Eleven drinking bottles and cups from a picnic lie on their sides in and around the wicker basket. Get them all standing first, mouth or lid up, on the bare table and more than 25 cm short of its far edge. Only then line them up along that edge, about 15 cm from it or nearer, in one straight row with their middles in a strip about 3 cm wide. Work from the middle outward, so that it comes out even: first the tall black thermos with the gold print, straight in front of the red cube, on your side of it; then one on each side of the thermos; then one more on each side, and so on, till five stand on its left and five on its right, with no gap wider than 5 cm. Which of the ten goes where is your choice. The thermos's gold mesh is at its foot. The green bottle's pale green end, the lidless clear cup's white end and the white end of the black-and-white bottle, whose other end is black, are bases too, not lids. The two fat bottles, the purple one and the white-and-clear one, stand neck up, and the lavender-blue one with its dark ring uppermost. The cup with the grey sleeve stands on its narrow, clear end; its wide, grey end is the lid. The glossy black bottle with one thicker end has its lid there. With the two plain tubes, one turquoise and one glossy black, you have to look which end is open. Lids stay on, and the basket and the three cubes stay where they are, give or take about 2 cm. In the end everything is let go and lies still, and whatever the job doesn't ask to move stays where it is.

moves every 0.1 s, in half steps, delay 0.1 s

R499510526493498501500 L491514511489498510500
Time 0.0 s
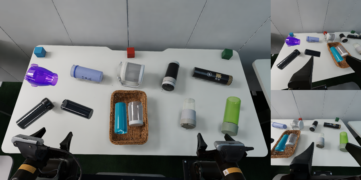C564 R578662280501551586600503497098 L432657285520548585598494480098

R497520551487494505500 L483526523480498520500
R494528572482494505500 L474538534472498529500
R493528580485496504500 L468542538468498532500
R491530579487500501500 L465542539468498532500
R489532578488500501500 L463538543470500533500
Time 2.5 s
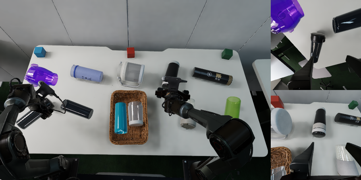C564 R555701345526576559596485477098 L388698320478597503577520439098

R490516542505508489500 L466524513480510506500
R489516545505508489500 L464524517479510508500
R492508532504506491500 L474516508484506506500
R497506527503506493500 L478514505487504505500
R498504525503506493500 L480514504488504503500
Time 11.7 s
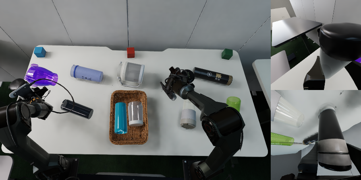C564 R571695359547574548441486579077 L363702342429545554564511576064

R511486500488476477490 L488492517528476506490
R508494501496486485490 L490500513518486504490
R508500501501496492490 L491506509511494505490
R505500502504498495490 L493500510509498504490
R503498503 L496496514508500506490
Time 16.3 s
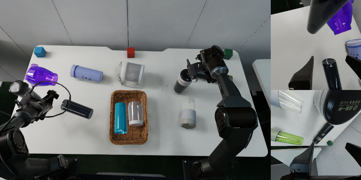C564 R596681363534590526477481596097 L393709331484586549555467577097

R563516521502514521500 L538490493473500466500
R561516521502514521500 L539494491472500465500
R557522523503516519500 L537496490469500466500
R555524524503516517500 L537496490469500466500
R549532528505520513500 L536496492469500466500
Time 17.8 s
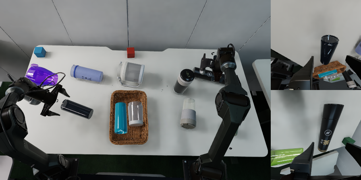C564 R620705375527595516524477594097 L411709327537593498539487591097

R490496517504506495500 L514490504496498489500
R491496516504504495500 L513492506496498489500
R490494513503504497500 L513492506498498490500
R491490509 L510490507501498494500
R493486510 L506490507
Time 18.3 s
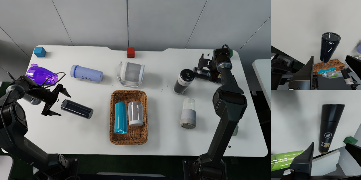C564 R620708376530594515528476593097 L413709327541591494537489592097

R493482510 L506490507
R494480508 L506490507
R493480506 L504492506
R493480506 L504492506
R494482504 L502494505
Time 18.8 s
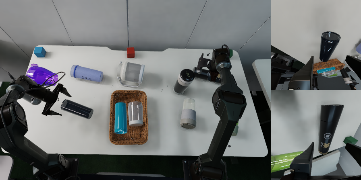C564 R620708377531594515529475592097 L414708327543590494536489593097

R495484502 L501494503
R497488501 L499496502
R499492502 L499496502
R500496500
hold
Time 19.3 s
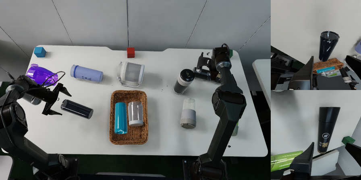C564 R619706378531594516529474592097 L414708327543590495536488593097

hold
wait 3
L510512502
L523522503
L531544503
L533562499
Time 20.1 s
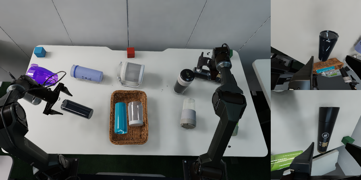C564 R619706378531594517529474592097 L416708328543590495537487592097

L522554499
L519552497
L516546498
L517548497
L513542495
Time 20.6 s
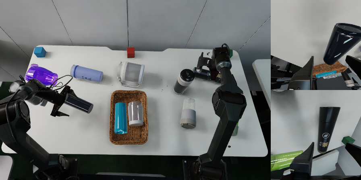C564 R619706377531594516529474592097 L420716329543590496536487592097

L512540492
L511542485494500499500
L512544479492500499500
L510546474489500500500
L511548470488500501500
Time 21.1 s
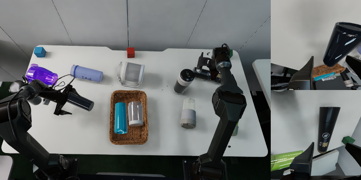C564 R619706377531594516529474592097 L422718332544590501536482592097

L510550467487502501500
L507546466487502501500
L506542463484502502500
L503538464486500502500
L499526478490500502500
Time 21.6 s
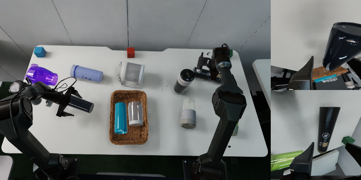C564 R619706377531594516529474592097 L424722330544590498536484592098

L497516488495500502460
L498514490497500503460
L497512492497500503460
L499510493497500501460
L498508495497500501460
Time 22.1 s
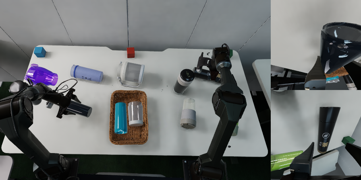C564 R619706377531594516529474592097 L424724328544590496536486592062

L500508496497500501460
L500508496497500501460
L500506496
L500506496
L500506496
L500506496
L500506496
L500506496
L500506496
L500506496
L497476497501500503490
L496444498503500503490
L475430491514498513490
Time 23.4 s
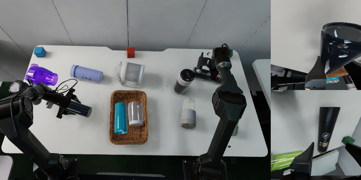C564 R619706377531594516529474592097 L423723328543590496536487592061

L459422488525496522490
L442434483533494530490
L424446484535492533490
L414454486537492536490
L411456489538492539490
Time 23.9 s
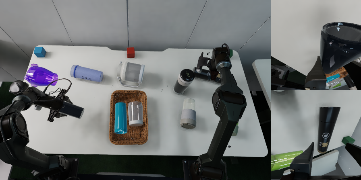C564 R619706377531594516529474592097 L416713324530595508536481591061

L410458491537494540490
L408460490537494540490
L408460490536494542490
L406460489535494544490
L406460489533494548490
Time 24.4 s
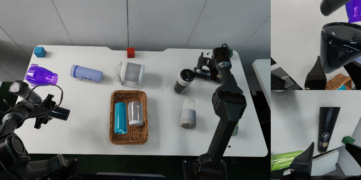C564 R619706377531594516529474592097 L399708319504595530537470588061

L404460490533494550490
L405462493528490550490
L405462493525488553490
L405462493520484553490
L405462493515482555490
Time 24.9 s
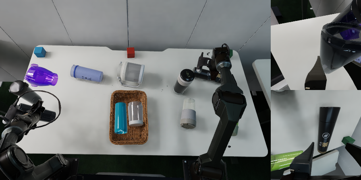C564 R619706377531594516529474592097 L381704314472585545544469585061

L407464493509480554490
L408470490504476554490
L412480485499474552490
L416482487498472549490
L422488487496472549490
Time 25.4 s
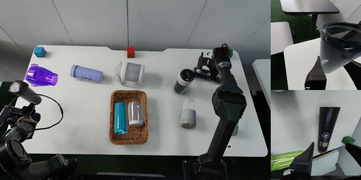C564 R619706377531594516529474592097 L365702311440569541541482590061

L425490486496470549490
L433496488495470550490
L441498491496470549490
L457488498502480536490
L472492503505488522490
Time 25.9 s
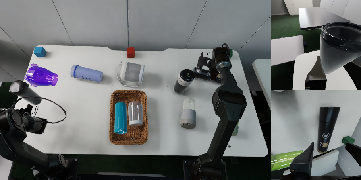C564 R619706377531594516529474592097 L354705308418552525529500596061

L484498506507494514490
L488504508507496510490
L489500510508496508490
L490496513508498508490
L490496513508500508490
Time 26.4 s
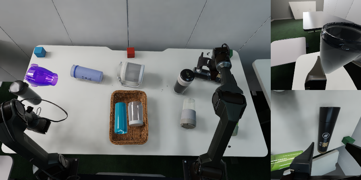C564 R619706377531594516529474592097 L352709306414546520524503597061

L490498513506500507490
L490492513506500507490
L490492513506500507490
L490492513506500507490
L491490511506500505490
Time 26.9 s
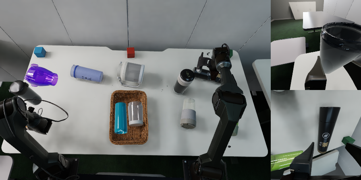C564 R619706377531594516529474592097 L351711307413546520524503597061

L492490512506500505490
L493490510505498504490
L492490508505498504490
L494490508
L494490508
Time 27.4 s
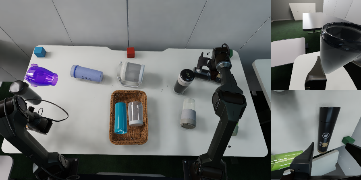C564 R619706377531594516529474592097 L351711307413545521524503597061

L494490508
L496492505
L497494501
L498494499
L496496498
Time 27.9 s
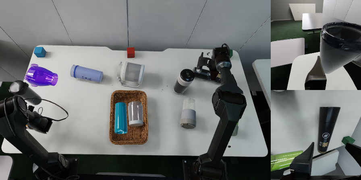C564 R619706377531594516529474592097 L351711308413544521524501597061

L498496499
hold
hold
hold
hold
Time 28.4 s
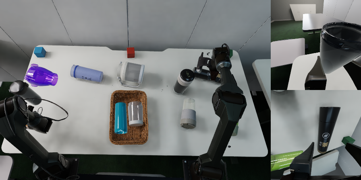C564 R619706377531594516529474592097 L350711308412543521524501597061

L500504500
L500508500
L500510500
L500514500
L501516503
L501516503
L501520503
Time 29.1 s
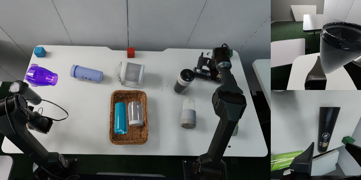C564 R619706377531594516529474592097 L350711308411542520523501597061

L504524502
L504524500498502495490
L500500500500500500490
hold
hold
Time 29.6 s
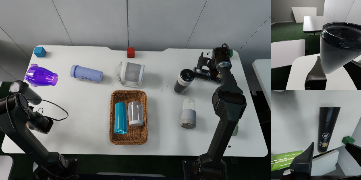C564 R619706377531594516529474592097 L349711308410539520522501597061

hold
L502502501499500497525
L502502501499500497525
L502504501499500497521
L503506499
L503508497
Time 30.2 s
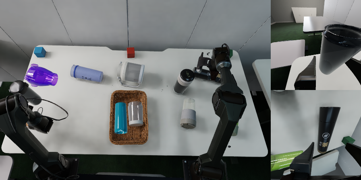C564 R619706377531594516529474592097 L349711309410539521522500597084

L503506499
hold
L505490498
L510476498
L513464495
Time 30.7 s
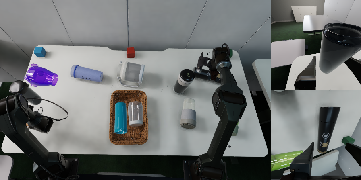C564 R619706377531594516529474592097 L350710309411540520522500597084

L517462490
L524454486
L526450485
L540456489500498496500
L552470491503494493500
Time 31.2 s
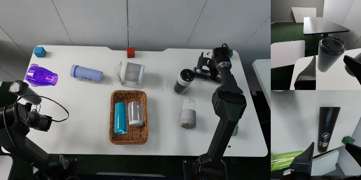C564 R619706377531594516529474592097 L354700309411539521522499597084

L567494502508494488513
L572512510510494487513
L569524526510498487507
L565524542514500489500
L557526554514502489500
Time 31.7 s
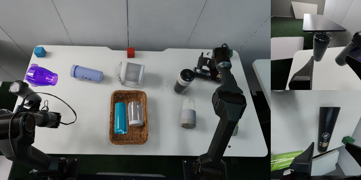C564 R619706377531594516529474592097 L366698311413544522520493598097

L551526562513502490500
L545524566513502490500
L542524567513502490500
L540522568513502490500
L539522570513502490500
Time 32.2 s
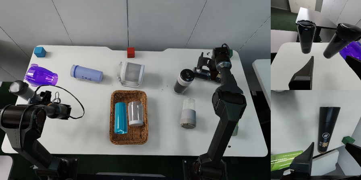C564 R619706377531594516529474592097 L377702326417547529522480595097

L539522570514502493500
L541522571514502493500
L540522573514502493500
L538520572512502492500
L538520572512502492500
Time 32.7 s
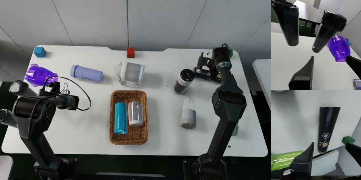C564 R619706377531594516529474592097 L385706342420548536522468592097

L538520572512504492500
L536520566512504492500
L531518558510502493500
L525518546509502495500
L516514529506500496500
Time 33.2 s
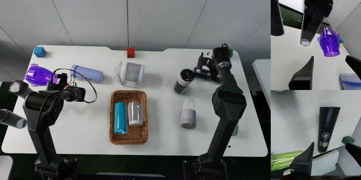C564 R619706377531594516529474592097 L393708356423548542522459588097

L512514523
L510512522503500497500
L513512521
L512512518503502499500
L510512517
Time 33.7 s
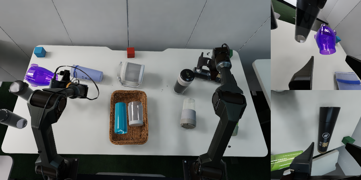C564 R619706377531594516529474592097 L395709361424548543521455587097

L508512517503502499500
L508510517
L509510515503502499500
L507508510
L504508506
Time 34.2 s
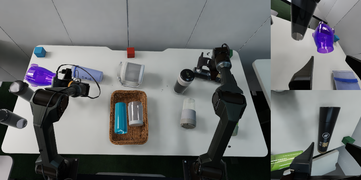C564 R619706377531594516529474592097 L397710364425548545521453586097

L501508503
L501508503
L501508503
L501508503
L501506503
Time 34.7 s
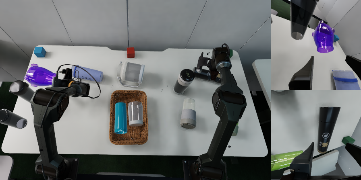C564 R619706377531594516529475592097 L397711364425548545521453586097

hold
hold
hold
hold
hold
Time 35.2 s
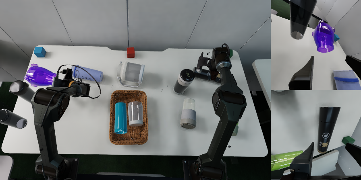C564 R619706377531594516529475592097 L397711365425548545521453586097

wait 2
R505526502 L480514511
R509552504500498500500 L464528521498502499500
R509550504 L466526518
R514556508 L461522518
R520550509 L463518519
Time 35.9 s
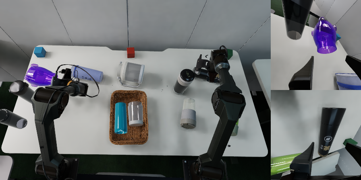C564 R618710378530594516527475593097 L394715367426549546523454586097

R524548511 L465518519
R522536510 L472514514
R520528509 L474510510
R518522513 L478508510
R518518514 L479508508
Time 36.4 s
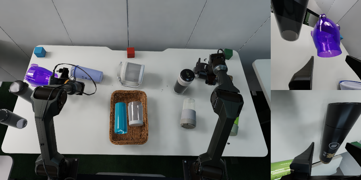C564 R620719378530594515527477593097 L389718371426549546522453586097

R518516513 L480508506
R519516511 L482506507
R519516511 L482506507
R518516513 L482506507
R515512511 L485504504
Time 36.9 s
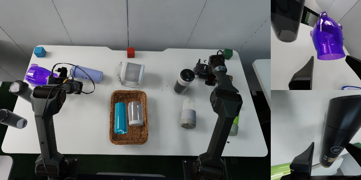C564 R622723379530594515527477593097 L386720372426549546522453585097

R513506510 L489502500
R512502508 L494500499
R512500508 L494498499
R512500508 L495498498
R512500508503500497460 L495498498502498501460
R511500505503500497460 L495500498502498501460
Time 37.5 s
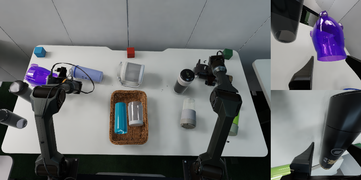C564 R622724379530594516527476593090 L385720373426549546522453585090

R507500503503500499460 L496500498502500501460
R502500501500500500460 L496500498499500502460
R501500498500500500460 L496500498499500502460
R501500498500500500460 L497500497499500502460
L497500497
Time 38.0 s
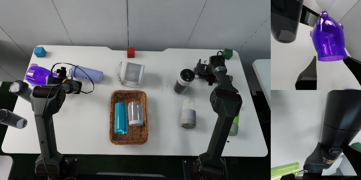C564 R623724380531594517526474593063 L385720373426549546523453585082

hold
hold
hold
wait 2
R498474499501502503490 L500476500
R498446499 L502454501500502500490
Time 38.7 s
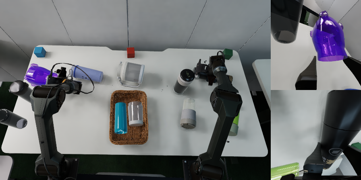C564 R623724380531594517526474593063 L385721373426549547523453585082

R489424506509510515490 L508438497506504487490
R476402520517516525490 L516424498512508477490
R463390538527518532490 L525422498518510469490
R455386548531516534490 L530426496520510465490
R447392546529514533490 L536432494521510463490
